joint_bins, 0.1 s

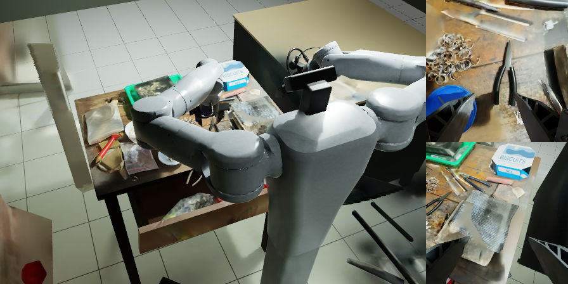R joints -7 -14 -2 -117 107 40 -28, 467 -223 151, 58 21 -79, 34 -94 0, 78. L joints 12 -64 1 -78 -143 45 63, 508 53 48, 22 -6 -97, -22 -98 1, 52. Camera -481 446 984, 67 -27 -69, -38 -92 0

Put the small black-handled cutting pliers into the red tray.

128 128 128 128 128 128 128 255 128 128 128 127 135 130 122 169
